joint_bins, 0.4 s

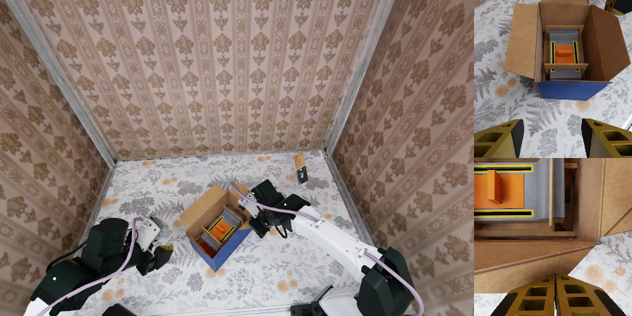R joints 33 80 63 -48 -5 -11, 266 -116 163, 30 30 -90, 71 -70 0, 0. L joints -30 43 55 -56 11 10, 177 168 259, 52 -52 -68, -71 -71 1, 49. Camera -89 -35 896, 67 -4 -74, -7 -100 -1

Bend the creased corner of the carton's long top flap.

127 127 133 122 128 127 0 128 128 130 126 128 128 135
